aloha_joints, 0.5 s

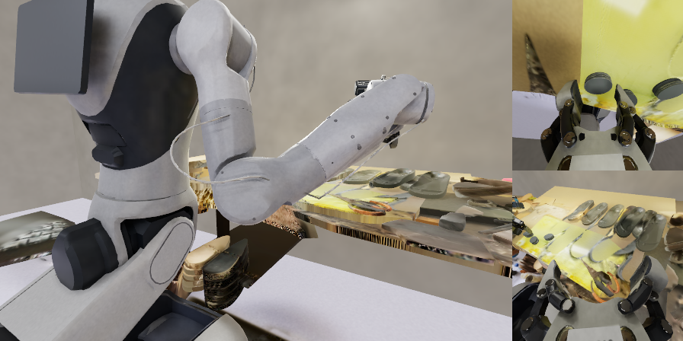R joints -106 -69 149 -117 -13 -47 76, 352 -444 193, 88 37 -30, 37 -93 -5, 126. L joints -15 -89 49 -80 -101 42 -11, 438 54 26, 9 2 -100, 32 -95 1, 60. Camera -410 -588 235, 83 54 -17, 54 -84 -1
[-0.253, -1.551, 0.857, -1.398, -1.768, 0.737, -0.197, 0.47, -1.856, -1.200, 2.608, -2.047, -0.232, -0.824, 1.320, 1.00]

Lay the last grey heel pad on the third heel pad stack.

[-0.347, -1.524, 0.848, -1.487, -1.713, 0.723, -0.230, 0.50, -1.856, -1.200, 2.608, -2.047, -0.232, -0.824, 1.320, 1.00]
